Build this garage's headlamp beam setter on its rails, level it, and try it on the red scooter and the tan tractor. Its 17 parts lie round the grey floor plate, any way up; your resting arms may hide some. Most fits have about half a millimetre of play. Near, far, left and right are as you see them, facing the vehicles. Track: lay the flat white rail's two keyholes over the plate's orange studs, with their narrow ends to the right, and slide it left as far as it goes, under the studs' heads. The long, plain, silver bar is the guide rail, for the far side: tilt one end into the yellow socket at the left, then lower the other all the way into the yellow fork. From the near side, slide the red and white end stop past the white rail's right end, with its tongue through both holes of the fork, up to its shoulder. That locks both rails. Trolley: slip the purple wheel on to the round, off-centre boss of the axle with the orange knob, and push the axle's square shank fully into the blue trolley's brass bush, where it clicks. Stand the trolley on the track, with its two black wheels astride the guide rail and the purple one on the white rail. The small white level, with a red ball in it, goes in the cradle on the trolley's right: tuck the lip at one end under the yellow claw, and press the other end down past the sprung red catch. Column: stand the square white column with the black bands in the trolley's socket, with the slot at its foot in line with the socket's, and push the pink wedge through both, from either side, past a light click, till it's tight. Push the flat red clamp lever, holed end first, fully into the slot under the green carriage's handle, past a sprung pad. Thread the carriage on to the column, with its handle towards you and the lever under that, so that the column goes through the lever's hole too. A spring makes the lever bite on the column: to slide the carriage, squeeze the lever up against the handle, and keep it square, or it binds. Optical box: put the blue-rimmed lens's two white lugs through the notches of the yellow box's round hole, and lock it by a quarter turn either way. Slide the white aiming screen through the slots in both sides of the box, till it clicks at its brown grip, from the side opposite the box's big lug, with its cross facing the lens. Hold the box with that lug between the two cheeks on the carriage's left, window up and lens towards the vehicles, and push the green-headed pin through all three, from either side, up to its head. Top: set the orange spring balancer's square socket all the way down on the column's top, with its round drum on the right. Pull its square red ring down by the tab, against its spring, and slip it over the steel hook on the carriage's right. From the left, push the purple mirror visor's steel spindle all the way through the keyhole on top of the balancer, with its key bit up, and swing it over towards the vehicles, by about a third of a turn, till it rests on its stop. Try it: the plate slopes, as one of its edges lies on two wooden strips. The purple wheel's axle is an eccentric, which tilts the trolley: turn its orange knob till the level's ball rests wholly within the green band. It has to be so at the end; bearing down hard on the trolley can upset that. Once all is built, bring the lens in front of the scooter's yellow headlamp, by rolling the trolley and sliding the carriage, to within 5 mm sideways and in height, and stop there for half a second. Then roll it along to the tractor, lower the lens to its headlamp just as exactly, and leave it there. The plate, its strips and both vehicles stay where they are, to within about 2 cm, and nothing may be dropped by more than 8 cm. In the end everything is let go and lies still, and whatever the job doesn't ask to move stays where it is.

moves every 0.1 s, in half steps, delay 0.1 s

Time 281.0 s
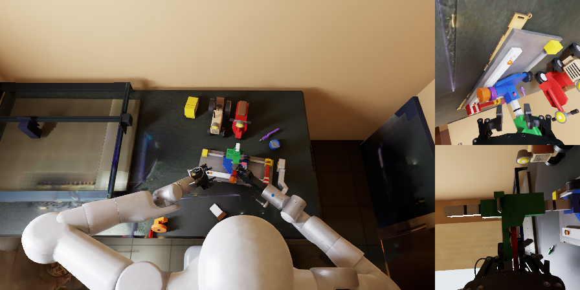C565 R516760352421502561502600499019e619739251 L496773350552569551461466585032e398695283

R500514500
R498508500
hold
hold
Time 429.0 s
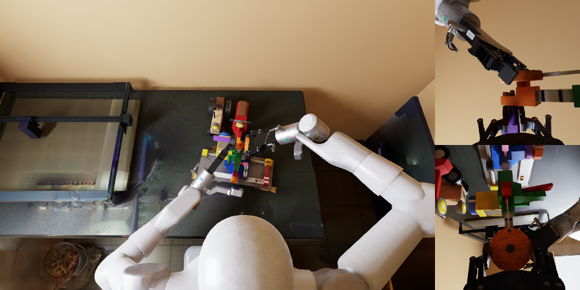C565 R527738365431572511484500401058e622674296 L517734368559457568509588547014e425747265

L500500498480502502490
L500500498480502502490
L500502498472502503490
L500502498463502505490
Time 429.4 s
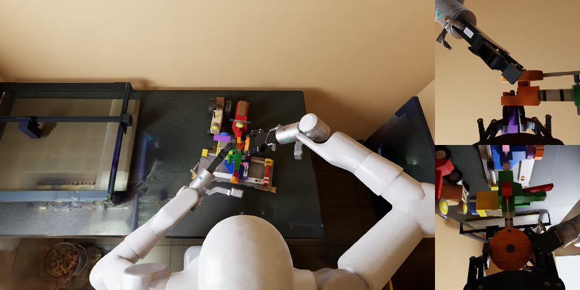C565 R528738365431572511484500401058e622674296 L517734369561469573507594533014e421745264

L498500496461502506490
L498500496461502506490
L500500496461502506490
L500500498461502506490
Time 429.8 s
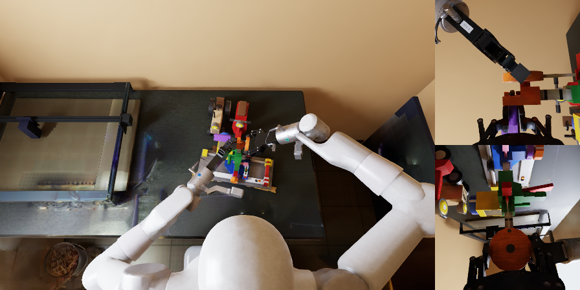C565 R528738365431572511484500401058e622674296 L517734368562493578504600505014e417742264

L500500498461502506490
L500500498461502506490
L500498498461500506490
L500498498463500509490
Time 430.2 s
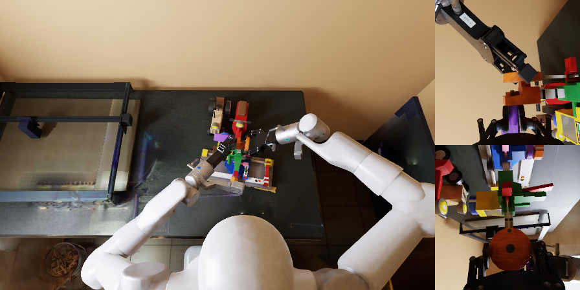C565 R528738365431572511484500401058e622674296 L517734368563519576499597477014e416740269

L500498500463502507490
L500500500461502506490e522492548
L500500500461502506490e527490553
L502498500461500504490
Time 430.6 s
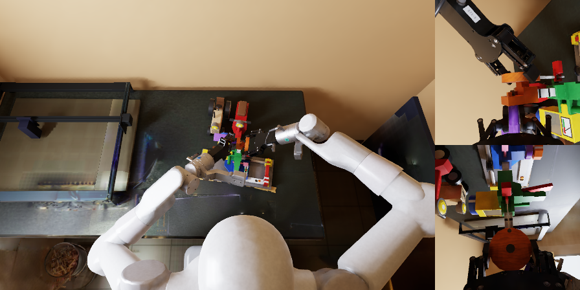C565 R527738365431572511485500401058e622674296 L517735368561542567494587451014e419737278

L502500502461500504490
L502500502459502506490
L502500500459502506490
L502500500461500506490
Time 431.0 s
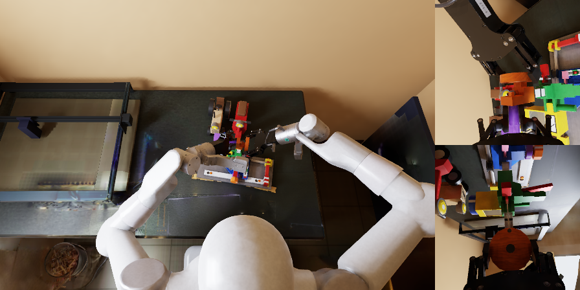C565 R527738365431572511485500401058e622674296 L516735367560562551490569428014e424731290

L502500500461500506490e503434557
L502500500461502506490e499426554
L500502500461502508490
L500500500461502506490
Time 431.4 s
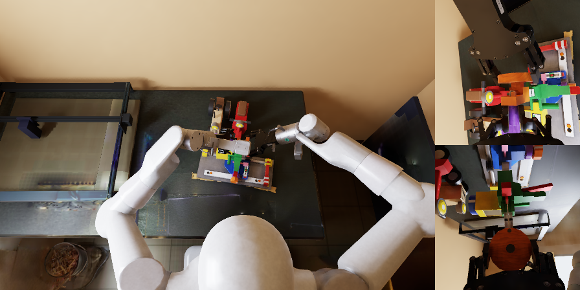C565 R527738365431572511485500401058e622674296 L516735367557576531487545412014e426719301

L502500500461502506490
L500502500461500508490
L500500500461500508490
L500500500461502508490
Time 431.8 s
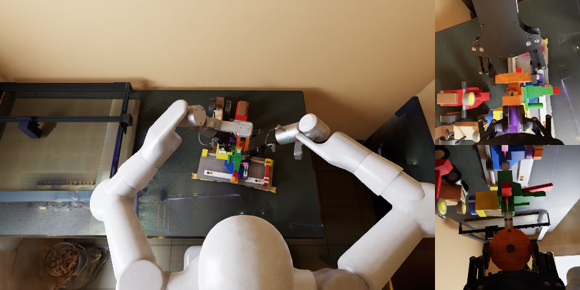C565 R527738365431572511485500401058e622674296 L516735367554584507486517403014e428704309

L500500502479502506490
hold
hold
hold
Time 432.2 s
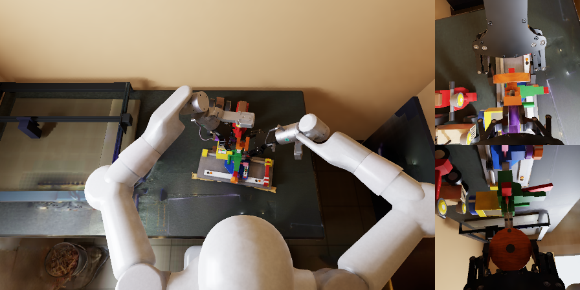C565 R527738365431572511485500401058e622674296 L516735367551586495485504401014e431692312

hold
R500500500500500500514 L502502500500500500514
R500500500500500500511 L502502500500500500508
R500500500500500500509 L500500500500500500506
hold
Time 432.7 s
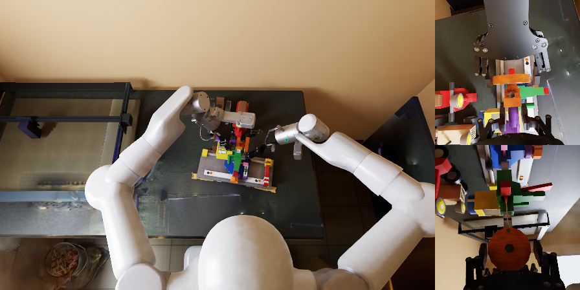C565 R527738365431572510485500401067e622674296 L517735367551586495484504401022e431691312

hold
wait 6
R524476498 L484470500
R549450495 L466440503
R538458500 L469452509
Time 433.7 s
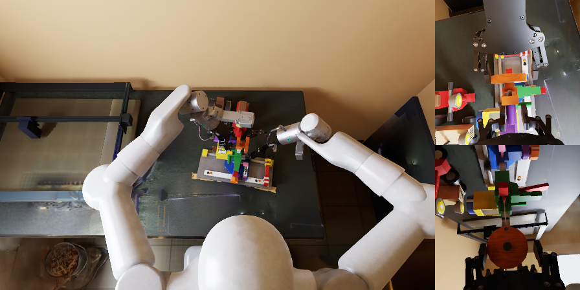C565 R530736364431572509485499401068e623673295 L515732366552585494484503401022e430689312

R514482501 L485484509
hold
hold
hold
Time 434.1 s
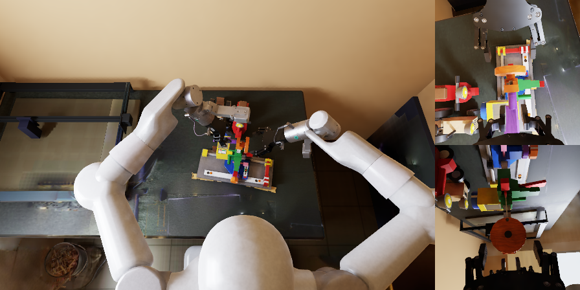C565 R533732364431572510485500401068e625672292 L512727367551586495485504401022e428684311

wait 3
R520480498 L494494499510502497531
R541458494 L486486497522504496531
R551446497 L482482494524506496522
R549448497 L481490484531506495506e439488460
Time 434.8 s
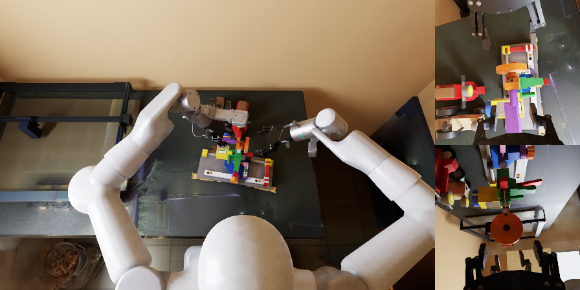C565 R538727362431572510485499401068e627671290 L511726367552585503483514402050e423684308

R549450497 L478500478537506493500e427494447
R530468501 L467514467537506495500
R512488505 L471522463537508493500
R500500502 L476536456537508491500
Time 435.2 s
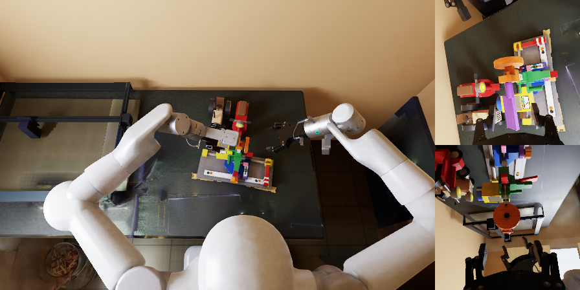C565 R545719362431572511485500401068e629669285 L506726363557579522480540410053e410685298

R500500500 L478544454537506491500
L479554448535506491500
L481560446533506491500
L487542463516504496500
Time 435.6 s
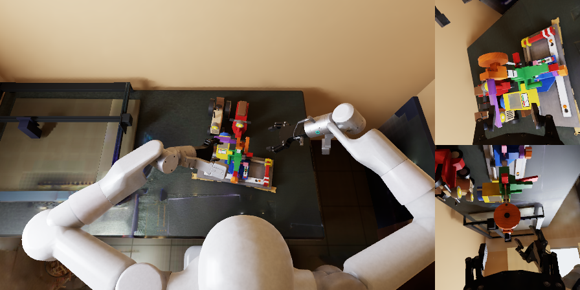C565 R545719362431572511485500401068e629669285 L502734356563566541480565427053e398691283

L491544465516504496500
L495548467531504491500
L493550463517504494500
L497550466515504493500
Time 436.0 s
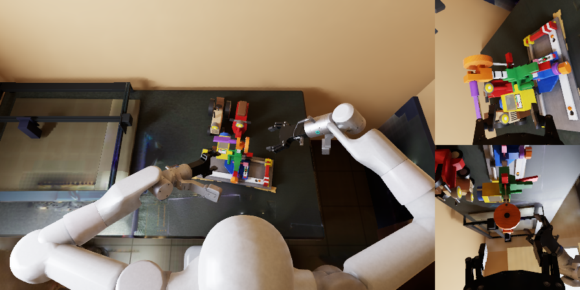C565 R545719362431572511485500401068e629669285 L501743350567555550481578440053e393695272

L501550470531504491500
L506572460531506489500
L513570465529506487500
L520564480529506487500e514554503
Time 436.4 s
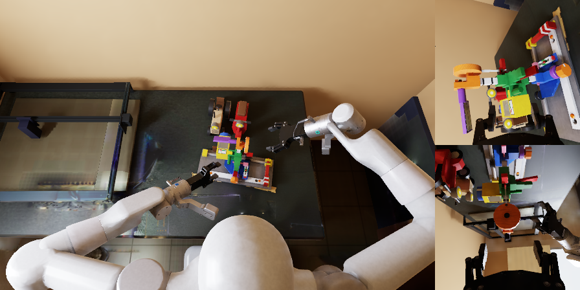C565 R545719362431572511485500401068e629669285 L502751345573536558486591461053e392699267

L527558487529506487500e521564514
L532544501527506487500
L533534507523504488500
L529522511521504490500
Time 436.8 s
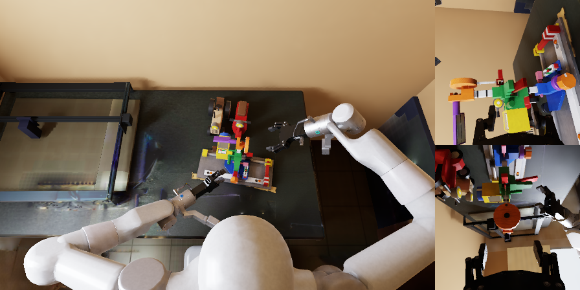C565 R545719362431572511485500401068e629669285 L508760344578515560494598483053e396709270

L516516505511502495500
L511510507506500499500
L513502509508500497500
L515502509508502497500
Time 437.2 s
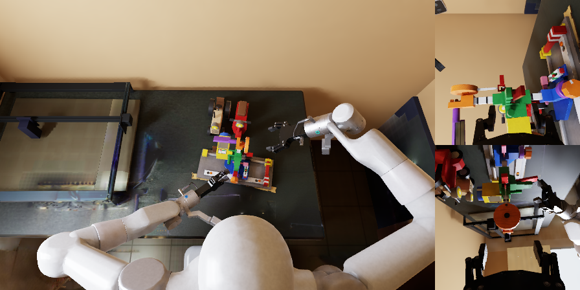C565 R545719362431572511485500401068e629669285 L512762345580507560498600492053e400715274

L511504509506502499500
L511502509504500496500
L511502509504500496500
L509502507506500499500
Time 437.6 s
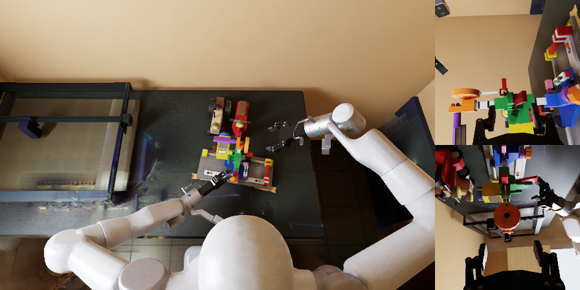C565 R545719362431572511485500401068e629669285 L514762347580502560500600496053e402718276

L507500509506500499500
L503500506
hold
hold
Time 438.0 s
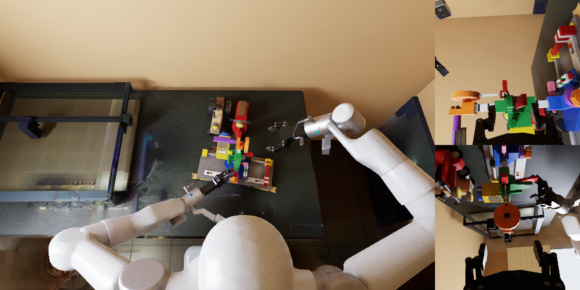C565 R545719362431572511485500401068e629669285 L516763348580500559501600499053e404720277

hold
L507500507
L515502511
L519500514
L515498513
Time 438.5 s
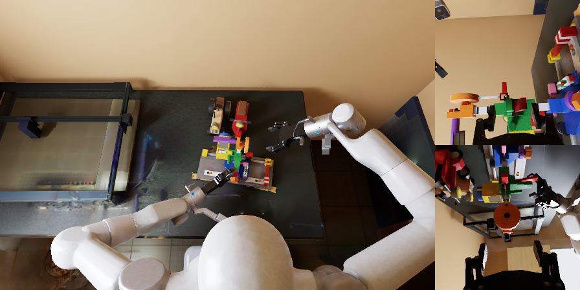C565 R545719362431572511485500401068e629669285 L518763349581500559501600499053e405721278

L511496513
L509498513
L505498509
L507498509
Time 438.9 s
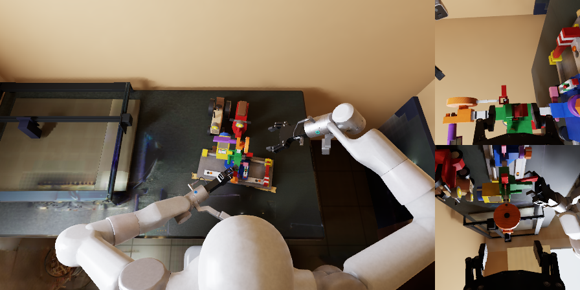C565 R545719362431572511485500401068e629669285 L520763351581500559501600499053e407722280

L509498511
L507496509
L501496506
L501498506
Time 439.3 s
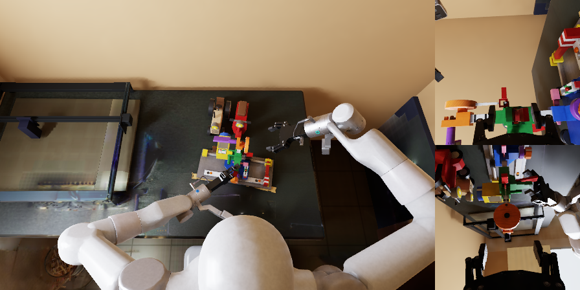C565 R545719362431572511485500401068e629669285 L522763352581500559501600499053e408722281

L501498506500500500460
L500498504500500500460
L498498504502500500460
L500496502502500500476
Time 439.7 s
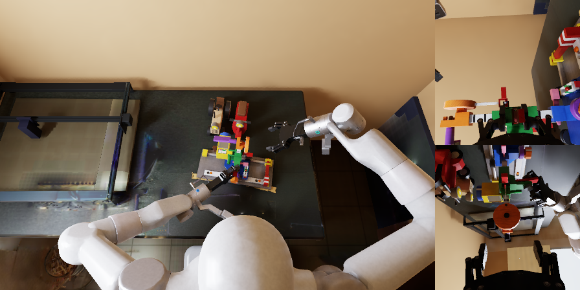C565 R545719362431572511485500401068e629669285 L522763352581500559501600499021e408723281

L500496502500500500482
L500496502500500500482
L500496502500500500482
L502494502
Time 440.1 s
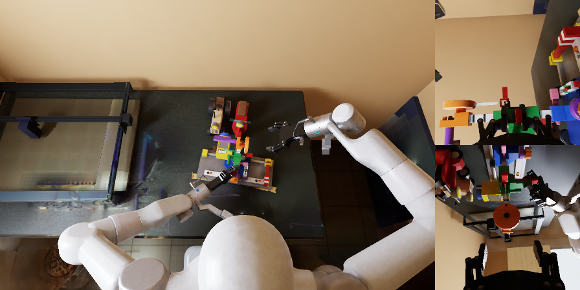C565 R545719362431572511485500401068e629669285 L522763352581500559501600499018e408722281

L502494502
L500494502
L500494502
L500494502
L500494502
L500494502
L502494502
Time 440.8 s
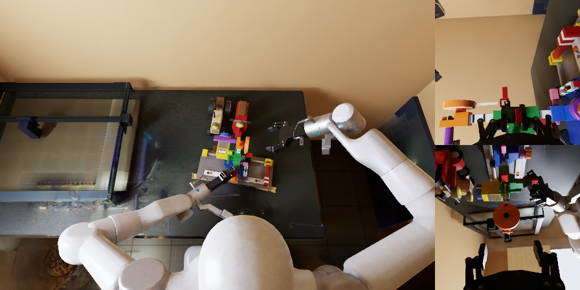C565 R545719362431572511485500401068e629669285 L522763352581500559501600499018e408722281

L500496502
L500498500
L506500499502500498490
L512500499
L535486495
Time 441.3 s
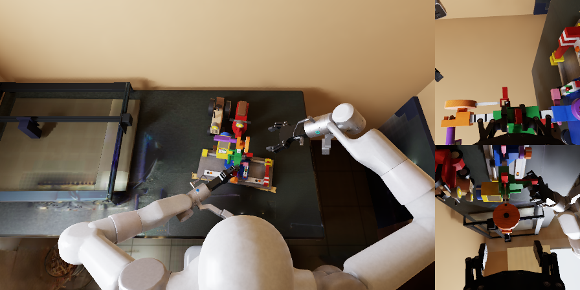C565 R545719362431572511485500401068e629669285 L522763352581500559501600499018e408723282

L551472493
L559460492
L561454492
L537470495
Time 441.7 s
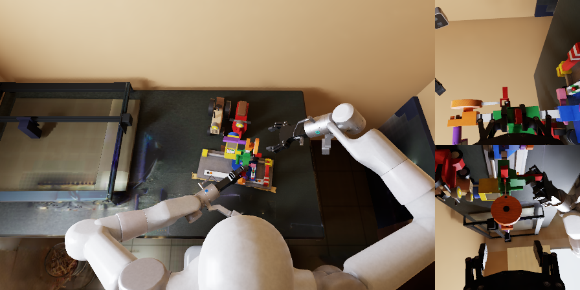C565 R545719362431572511485500401068e629669285 L531759351580500559500600499018e411724284

L514484499
L500496504
L500496504
L500496502
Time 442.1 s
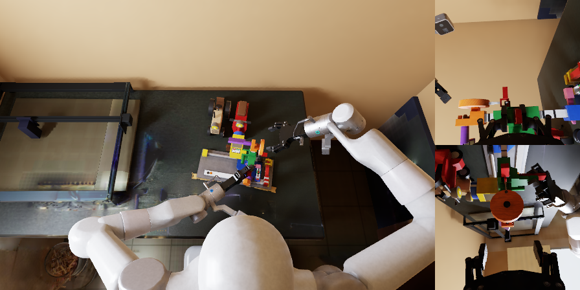C565 R545719362431572511485500401068e629669285 L535756350581499559501600499018e413725285

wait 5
L498500502504500500490
hold
L496500502
L496498502
L496496502
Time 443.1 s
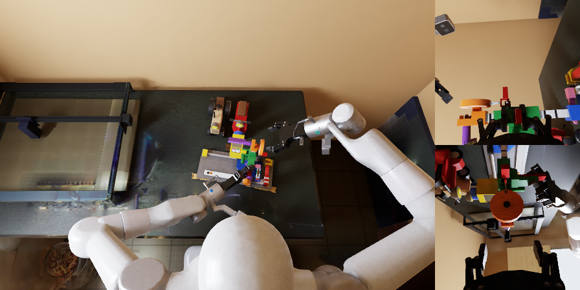C565 R545719362431572511485500401068e629669285 L535756350581499559501600501018e413725285

L498498502
hold
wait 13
L488498503
L475498506498500500490
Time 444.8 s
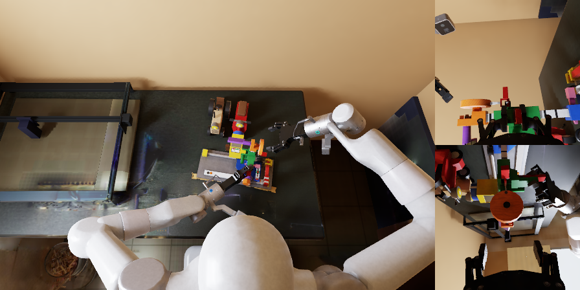C565 R545719362431572511485500401068e629669285 L534756350581499559501600501018e412724285

L455512510
L447524511
L441534510
L437544512
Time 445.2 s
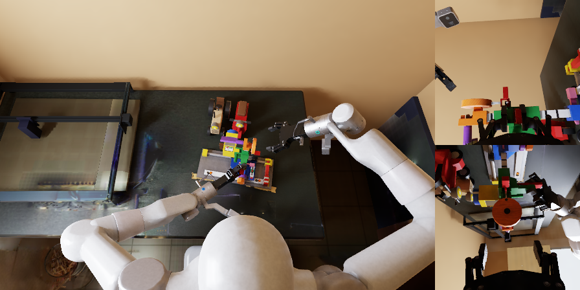C565 R545719362431572511485500401068e629669285 L527756351582496558503600502018e409722283

L439550510495496506490
L443554511493496507490
L451552507493496507490
L474530502
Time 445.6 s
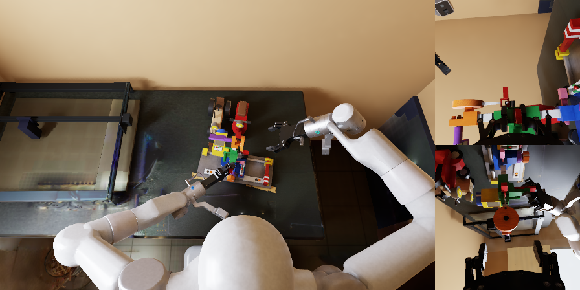C565 R545719362431572511485500401068e629669285 L517760354581497558502600502018e406720280

L480530498
L474532500496498504490e495506485
L474534502494498503490
L478530500494498503490
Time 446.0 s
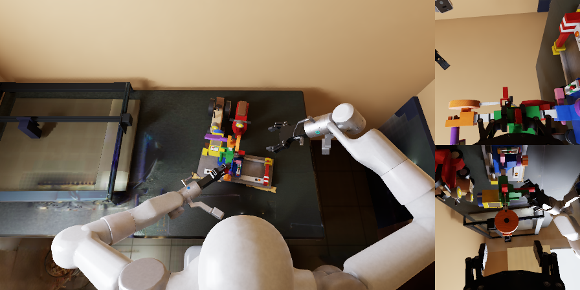C565 R545719362431572511485500401068e629669285 L513762355581497558502600502018e405720279

L486522497
L486520497
L486520497
L486520497
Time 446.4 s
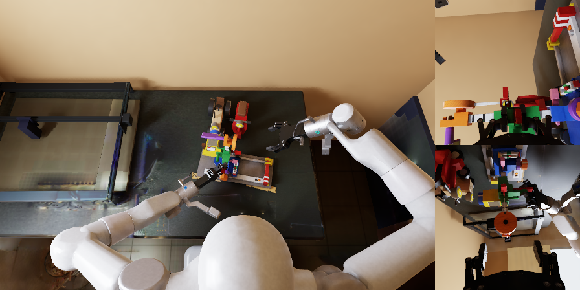C565 R545719362431572511485500401068e629669285 L510764355581498559502600502018e404720278

L490520497
L492518495
L494518495
L494518495
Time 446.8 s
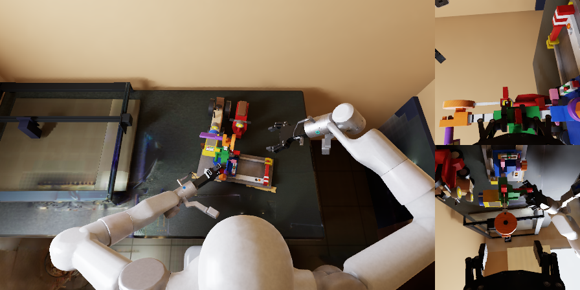C565 R545719362431572511485500401068e629669285 L509764355581497558502600502018e404720277

L496518496
L496518496
L497516494
L497516494
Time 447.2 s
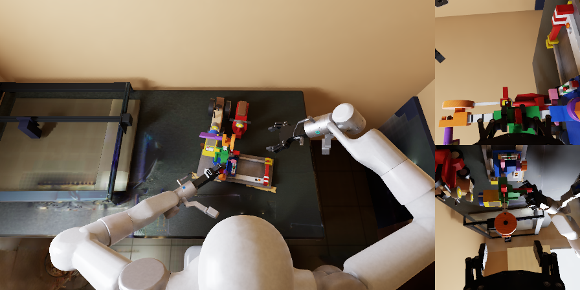C565 R545719362431572511485500401068e629669285 L509765355581497559502600502018e404720277

L499516494
L499516494
L499516494
L499516494
L499514494
L499514494
L500510496
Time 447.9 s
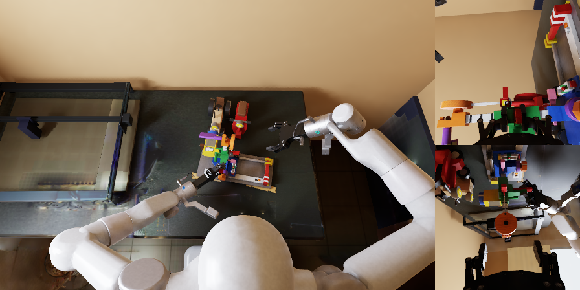C565 R545719362431572511485500401068e629669285 L508765355581498559501600501018e404720277

L500510496
L498510496
L498510496
L500510496
L500510496
L498510496
L498510496
L500510496
L500510496
L498510496
L498510496
L500510496
L501510494
L501508494
L500508496
L500508496
L500508496
L501508494
L501506494496500500490
L502506498
L504508500
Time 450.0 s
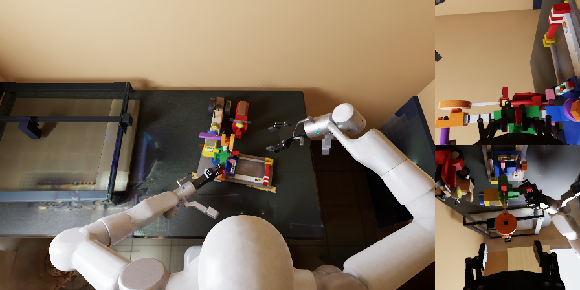C565 R545719362431572511485500401068e629669285 L508766355581499559501600501018e404720277

L502508498
L500506498
L500506498
L500504498
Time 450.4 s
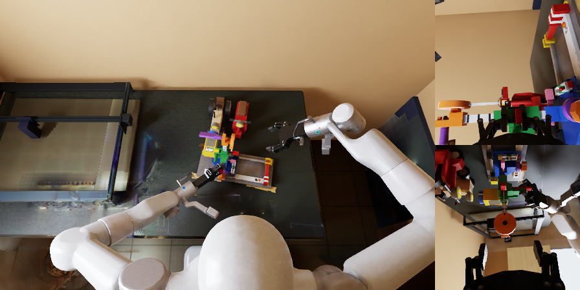C565 R545719362431572511485500401068e629669285 L508766356581499559501600500018e404720277

L500504498
L500504496
L500504496
L500504498
L502504498
L502504496
L500504496
L500506498
L500504498
L500502500
L502502500
L502502500498500500535
L502502500498500500535
L500502500498500500529
L502502498498502500510
hold
